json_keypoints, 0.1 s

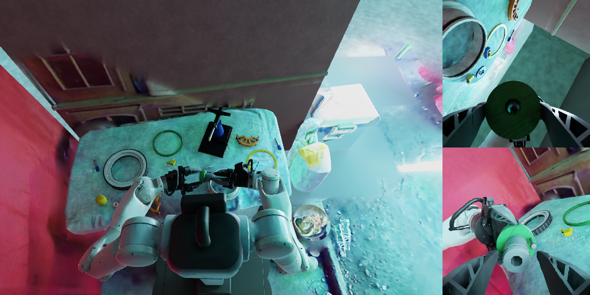R 315 -33 215, 22 97 -14, 78 -26 -57, 48. L 324 28 210, 29 -94 -16, 51 0 86, 58. Camera -169 -33 1320, 50 -3 -86, -5 -100 0
{"right": {"points": [288.6, -149.0, 231.2, 288.3, -24.3, 233.9, 341.5, -41.8, 195.4]}, "left": {"points": [289.6, 141.0, 229.7, 343.6, 27.9, 243.4, 303.9, 27.5, 176.6]}}

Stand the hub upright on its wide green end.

{"right": {"points": [289.6, -145.8, 231.1, 289.8, -21.2, 233.2, 342.1, -38.6, 195.5]}, "left": {"points": [289.4, 141.0, 229.4, 340.2, 27.9, 237.5, 307.3, 27.6, 182.1]}}
